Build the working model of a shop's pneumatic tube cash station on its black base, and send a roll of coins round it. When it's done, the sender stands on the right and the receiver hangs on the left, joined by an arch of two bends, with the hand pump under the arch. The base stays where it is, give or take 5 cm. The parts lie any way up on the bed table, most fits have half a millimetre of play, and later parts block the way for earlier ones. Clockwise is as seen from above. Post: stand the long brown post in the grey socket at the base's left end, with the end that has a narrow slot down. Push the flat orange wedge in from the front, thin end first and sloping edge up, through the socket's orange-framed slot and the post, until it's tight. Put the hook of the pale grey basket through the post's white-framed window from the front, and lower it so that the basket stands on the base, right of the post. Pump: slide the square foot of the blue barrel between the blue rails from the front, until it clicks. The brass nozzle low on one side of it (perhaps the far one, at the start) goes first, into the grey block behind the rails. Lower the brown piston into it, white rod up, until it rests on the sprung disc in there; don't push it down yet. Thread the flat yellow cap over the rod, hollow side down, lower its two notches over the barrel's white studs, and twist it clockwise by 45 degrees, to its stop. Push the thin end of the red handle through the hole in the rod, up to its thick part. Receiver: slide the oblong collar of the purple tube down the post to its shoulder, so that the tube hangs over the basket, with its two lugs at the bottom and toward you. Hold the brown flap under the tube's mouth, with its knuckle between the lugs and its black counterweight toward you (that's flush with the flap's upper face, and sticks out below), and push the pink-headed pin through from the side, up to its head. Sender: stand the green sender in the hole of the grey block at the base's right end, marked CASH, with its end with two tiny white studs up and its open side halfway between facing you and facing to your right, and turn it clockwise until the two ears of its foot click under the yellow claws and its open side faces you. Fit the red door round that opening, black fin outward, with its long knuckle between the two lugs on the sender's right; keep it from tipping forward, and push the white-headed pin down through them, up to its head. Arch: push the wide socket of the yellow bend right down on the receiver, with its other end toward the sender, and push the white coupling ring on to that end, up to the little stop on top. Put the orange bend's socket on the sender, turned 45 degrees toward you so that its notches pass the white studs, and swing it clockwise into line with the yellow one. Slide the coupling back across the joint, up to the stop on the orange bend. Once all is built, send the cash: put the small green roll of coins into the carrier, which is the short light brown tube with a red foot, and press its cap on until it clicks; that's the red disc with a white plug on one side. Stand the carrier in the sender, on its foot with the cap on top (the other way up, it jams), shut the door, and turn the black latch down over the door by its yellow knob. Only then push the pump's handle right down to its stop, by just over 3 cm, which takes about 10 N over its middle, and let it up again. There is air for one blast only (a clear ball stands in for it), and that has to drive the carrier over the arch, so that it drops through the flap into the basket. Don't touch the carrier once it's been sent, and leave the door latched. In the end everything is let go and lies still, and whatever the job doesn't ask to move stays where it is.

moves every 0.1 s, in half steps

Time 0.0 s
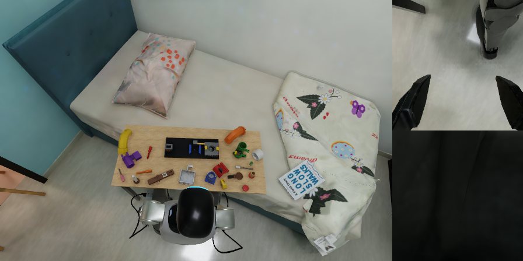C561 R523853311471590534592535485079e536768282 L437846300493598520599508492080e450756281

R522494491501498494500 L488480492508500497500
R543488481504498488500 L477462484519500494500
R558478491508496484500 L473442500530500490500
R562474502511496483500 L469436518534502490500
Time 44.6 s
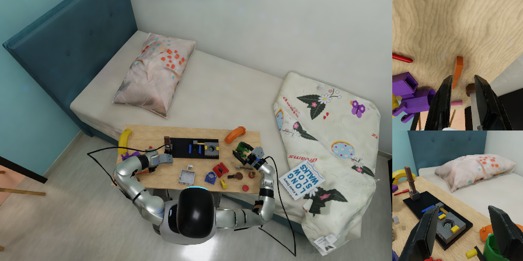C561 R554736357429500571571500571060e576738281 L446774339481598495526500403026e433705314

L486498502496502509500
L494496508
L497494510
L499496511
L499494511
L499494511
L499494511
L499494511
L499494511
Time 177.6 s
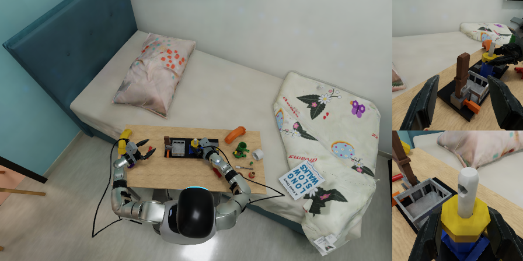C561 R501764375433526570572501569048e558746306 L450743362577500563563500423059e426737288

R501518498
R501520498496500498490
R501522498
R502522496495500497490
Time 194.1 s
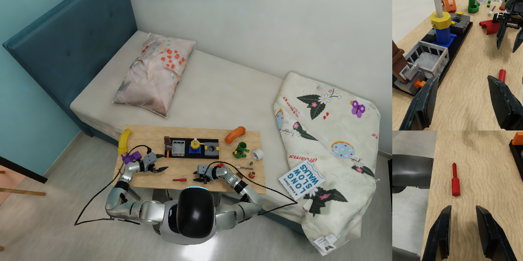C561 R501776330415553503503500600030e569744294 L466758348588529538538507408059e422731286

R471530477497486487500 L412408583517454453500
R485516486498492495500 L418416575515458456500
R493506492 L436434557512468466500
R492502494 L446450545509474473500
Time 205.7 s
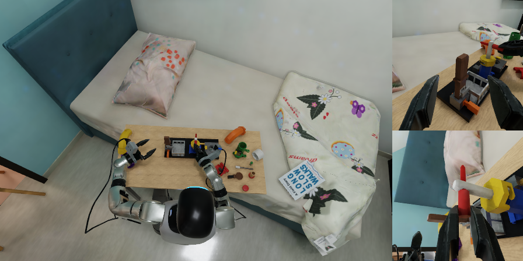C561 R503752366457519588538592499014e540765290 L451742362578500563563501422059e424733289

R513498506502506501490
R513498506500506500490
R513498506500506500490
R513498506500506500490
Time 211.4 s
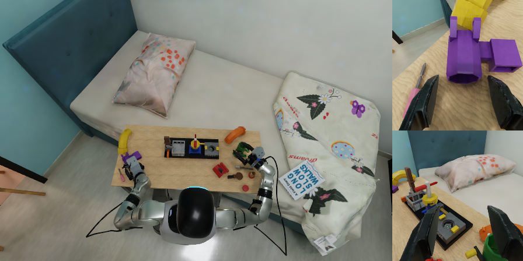C561 R555736357429500571571501571058e574742282 L416780347441549564578516560059e429743275

L477516524
L483508516500500500460
L491502509502500501460
L497496505503500499460
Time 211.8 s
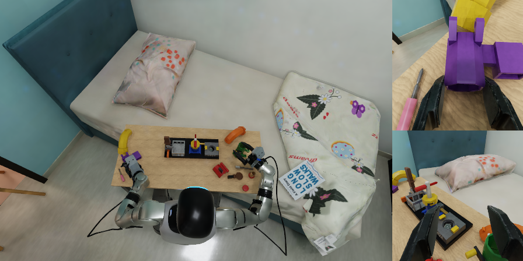C561 R555736357429500571571501571058e574742282 L414782349441550564578516560043e429743277

L497496505502500501460
L498496504502500501460
L498496504502500501460
L498496504
L498496504
L498496504
L498496504
L498496504
L501496503
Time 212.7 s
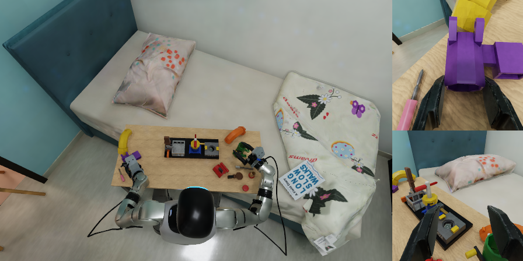C561 R555736357429500571571501571058e574742282 L414782349441549564578516560042e429743277

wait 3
L498470499
L497442496
L499408511511514501490
L503390526521526502490
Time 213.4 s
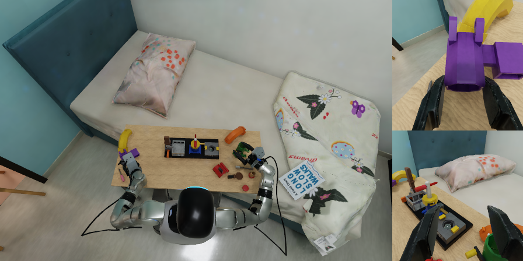C561 R555736357429500571571501571058e574742282 L413771350443546568581515557042e425738276

L530382557536540504490
L556384580542548505490
L578384586545554509490
L584384582545556513490
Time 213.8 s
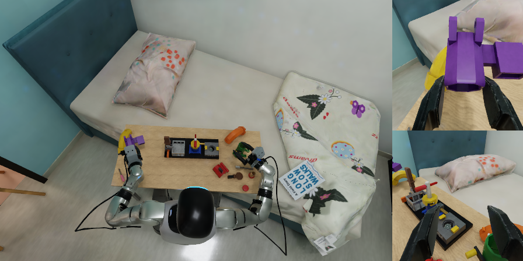C561 R555736357429500571571501571058e574742282 L423751364466525591594507533042e422733278

L595388570543558517490
L602392560541558521490
L610396544537558525490
L615398533538558528490
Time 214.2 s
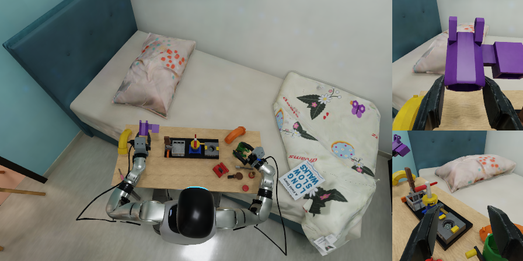C561 R555736357429500571571501571058e574742282 L443731374501498600599515499042e422732286

L622404516537560529490
L624408506537560534490
L630418491538562541490
L633426479538564546490
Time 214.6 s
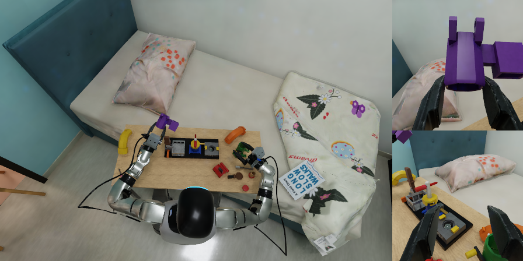C561 R555736357429500571571501571058e574742282 L466715375542481589586539468042e423728295

L638442461538566555490
L637454450538568559490
L627480438537568570490
L615498435539566575490
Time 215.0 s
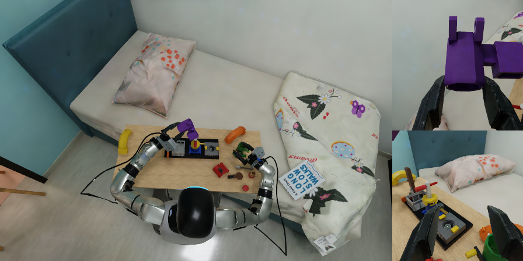C561 R555736357429500571571501571058e574742282 L491707365582487556545576453042e426723304

L591526438537560583490
L571542444538554586490
L539560457535544591490
L518566469536540594490
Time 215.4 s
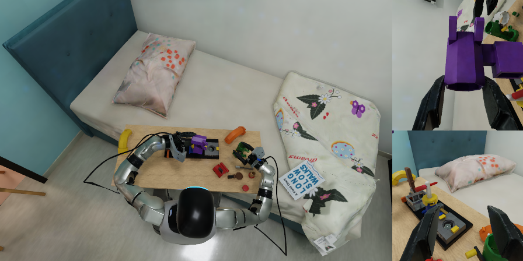C561 R555736357429500571571501571058e574742282 L504714355592527526481593469042e431715312

L489568490537532597490
L468568506538524599490
L441558529537514601490
L424546545537510601490
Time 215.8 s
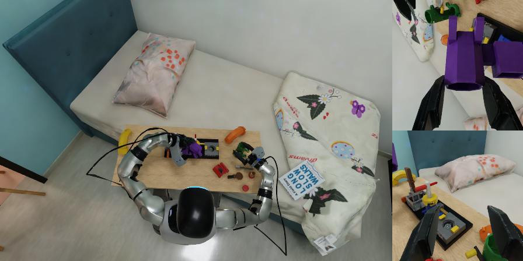C561 R555736357429500571571501571058e574742282 L498725355564572526425567498042e437706317

L405524564537500601490
L395510573539494600490
L413506580533488586490
L437512582528486570490
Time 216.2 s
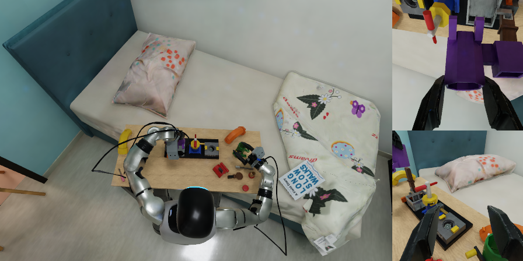C561 R555736357429500571571501571058e574742282 L483727368516588545401515507042e444700321

L468528560517488542490
L482540536510490521490
L499526515503496504490e502500501
L505506507e503492499
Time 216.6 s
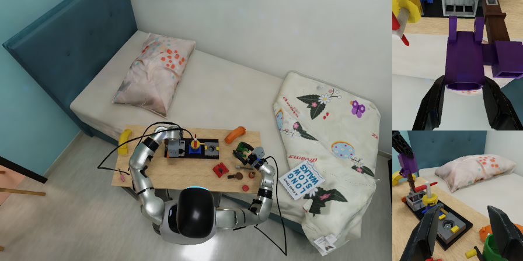C561 R555736357429500571571501571058e574742282 L480734374501586550400499504042e448701323

L504496504
L506494501
L505492503
L505492503
L505492503
L505492503
L505492503
L505492503
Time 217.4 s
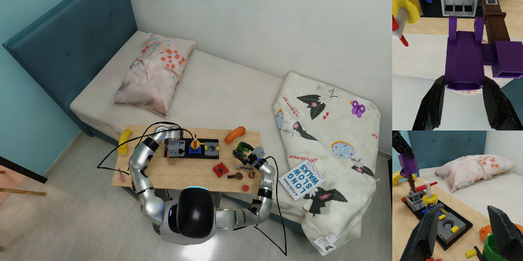C561 R555736357429500571571501571058e574742282 L480734374501586550400499504042e448700323

L505492503
L506492501
L504494500
L503496499
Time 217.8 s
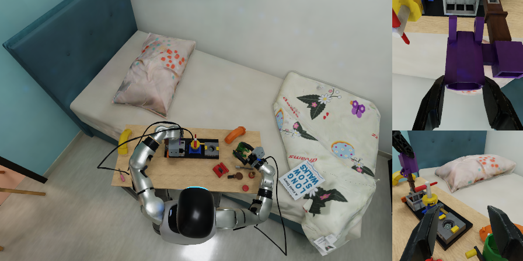C561 R555736357429500571571501571058e574742282 L480733374502586550400500503042e449700323

L503496499
L502496501
L502496501
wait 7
L501498503
L501496503
L499500502
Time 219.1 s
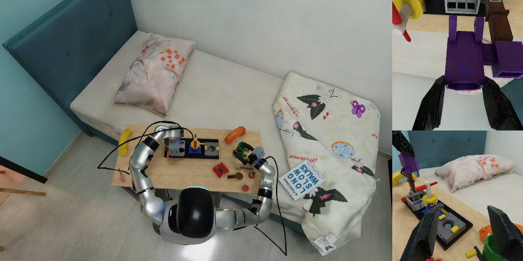C561 R555736357429500571571501571058e574742282 L480732374502586551400501503042e449699323

L499504502
L500508500
L497510501
L497510501
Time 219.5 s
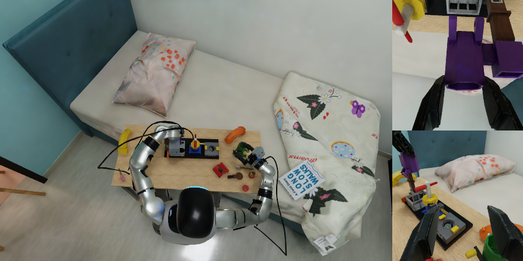C561 R555736357429500571571501571058e574742282 L481733374503586550400502504042e449699323

L497506501
L496506500
L496506500
L496506500
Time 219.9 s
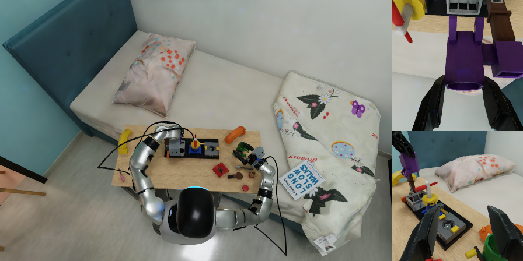C561 R555736357429500571571501571058e574742282 L481733374503586550400502504042e449700323

L496504500
L496504500
L496504500
L496504500
L496504500
L496504500
L496504500
L495504502
L495504502
L495502502
L496502500
L496504500
L497502501
L496502500
L496502500
hold
L496502503
L497502501
L496502500
hold
hold
L497502501
L497502501
L497502501
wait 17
L499500502501500498490
L498500504
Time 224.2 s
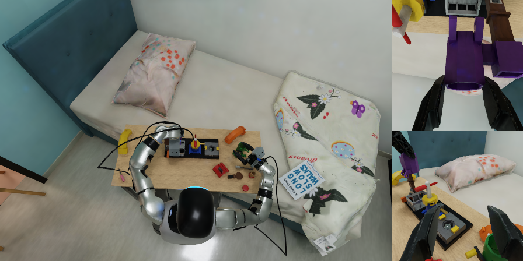C561 R555736357429500571571501571058e574742282 L481734374503586550400501503042e449700323

hold
hold
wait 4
L498502499
L500504500
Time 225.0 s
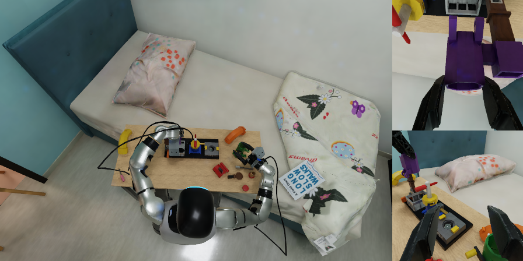C561 R555736357429500571571501571058e574742282 L480734375503586550400502503042e449700323

L500506500
L500506500
L503508499
L503508499
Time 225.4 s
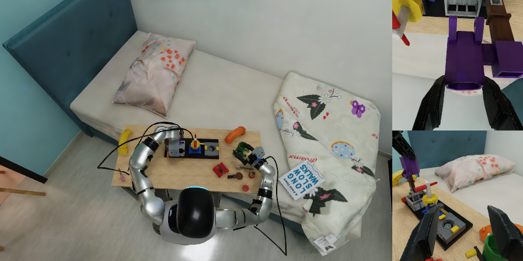C561 R555736357429500571571501571058e574742282 L480735375503586550400502503042e448701323

L503508499
L503510499498502499490
L501506498
L501504498
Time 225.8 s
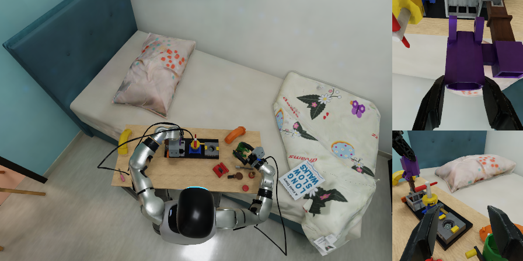C561 R555736357429500571571501571058e574742282 L480736375504586550400502504042e448701323

L501504498
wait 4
L501510498
L501518498
L502522501
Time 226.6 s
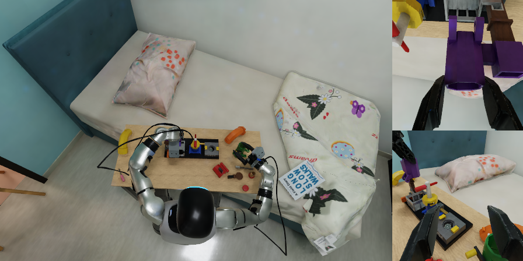C561 R555736357429500571571501571058e574742282 L480738374504587550400502504042e448702323

L501522503
L502524501
L502526501
L503524499
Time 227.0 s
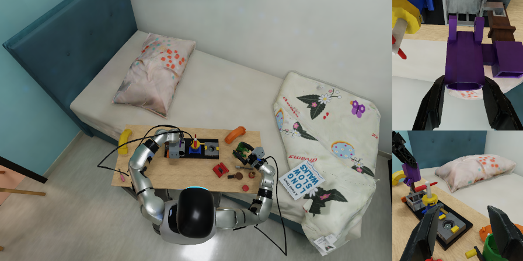C561 R555736357429500571571501571058e574742282 L480742374504587550400502504042e447704323

L502526501
L503526499
L503528499
L504526497
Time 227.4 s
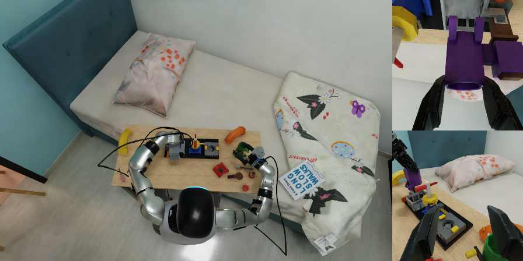C561 R555736357429500571571501571058e574742282 L480746375504586550400502504042e446706323

L504524497
L504516497
L504510497
L502510496
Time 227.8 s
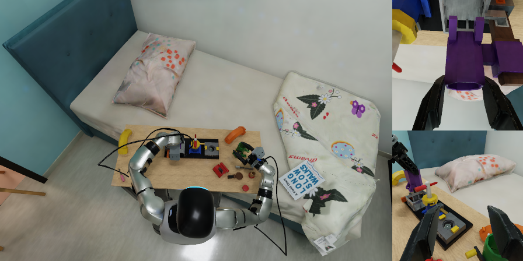C561 R555736357429500571571501571058e574742282 L480748375503586551400502504042e446707323

L502510496
L504510497
L502510496
L502510496
L504510497
L502510496
L502510496
L504510496
L502510496
L502510496
R493502492485492486469 L501504498
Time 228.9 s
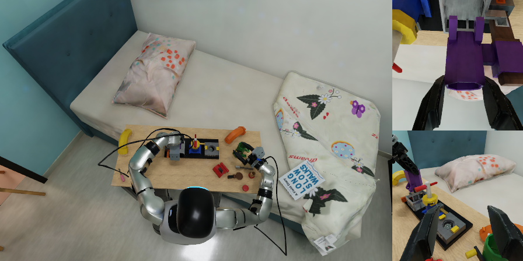C561 R555736357429501571571500571052e574741283 L480748375503586551400502504042e446707323

R483502485471482472469 L501500498500500500490
R475522474458468450482 L501502498500500500518
R475546465452460436500 L501502498500500500518
R485572459452458422500 L496478485500498500515
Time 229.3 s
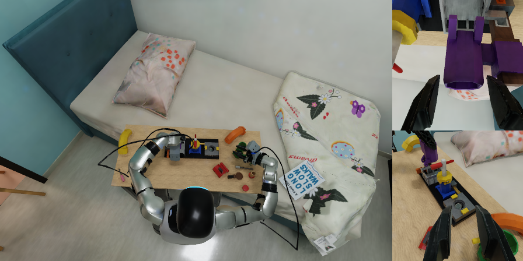C561 R550736353423537552554495584029e577730287 L480747374503586551400501504058e445707322

R493586456453458419500 L496456471499498497500
R496592453458456414500 L491444464487486471500
R499590453461454411500 L487446464475474447500
R499592453466452411500 L478462473463462426500
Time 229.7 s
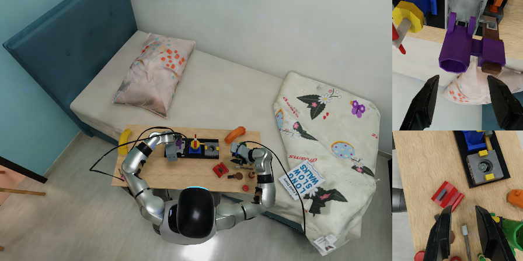C561 R548748346443580519524494597029e575724294 L476740369513589544402519492059e439705319

R501590453471452410500 L475478479456456413500
R502594452475454407500 L474484485455452406500
R504594451479456407500 L473484487456452404500
R507588459489462414500 L474484489458452405500
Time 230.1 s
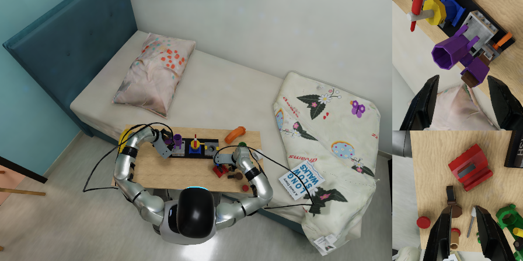C561 R547763338491600498493502600029e572720299 L469740366548583529432556453059e432708313

R512580463497470420500 L470482492458450405500
R515566479509484442500 L470482494461450404500
R520552492521494459500 L464482496461448404500
R516530504518500478500 L462484496460448406500
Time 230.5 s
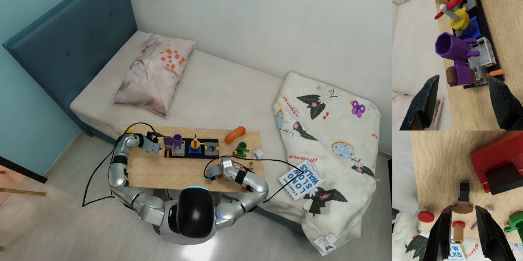C561 R550774332524597500484504599029e570721304 L463741363577556530486561422059e426715306

R505510507512498490500e493484510 L461484498460448406500
R500500509506498496500e493476510 L460488500460448406500
L460492500460448406500
R502508496 L462494499464454415500
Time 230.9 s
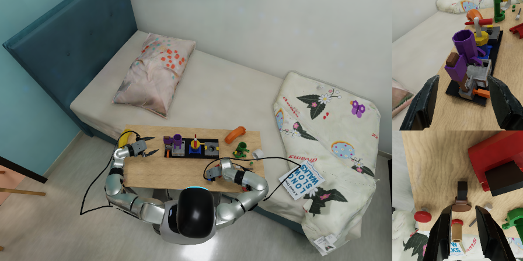C561 R551775333527596504484500599029e569719305 L455742362585521548540531414059e423723297

L467496499468460426500
R497498505 L475498501477470444500
R497498505e492480507 L482502500483478458500e500526473
R499498506e492480507 L488500501492488476500e502520483
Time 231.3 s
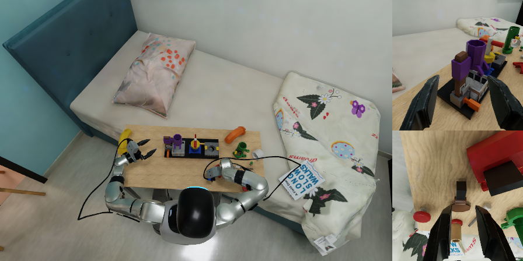C561 R550774334527596505483499599029e569718305 L451743362579502561561502421059e422727292

L493498501496494489500
R501506498 L498496499
hold
R498500504
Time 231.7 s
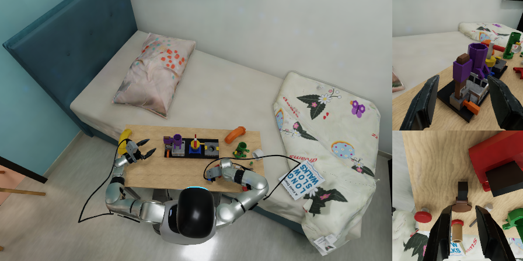C561 R551775333527596504484500599029e568716305 L451742362578500562562500422059e422728291

R498500504
R498500504 L497502496
R499500506
R499500506
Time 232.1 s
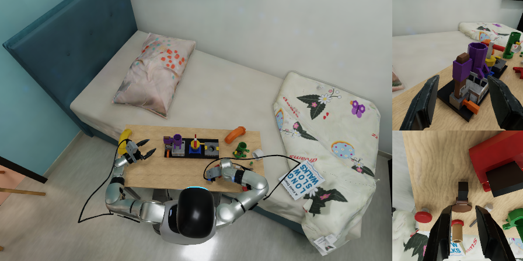C561 R550775333527596504484500599029e568716305 L451743362578500562562500422059e422728291

R499500506
R497500505
R498500504
R500498504
R500498504
R500498504
R505516503501502498500
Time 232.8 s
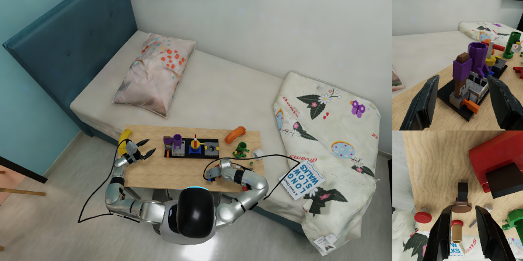C561 R550775333527596504483500599029e568717305 L450743362578501563563499422059e422728291

R512534504
R513540504501504498500
R513536506
R510532507
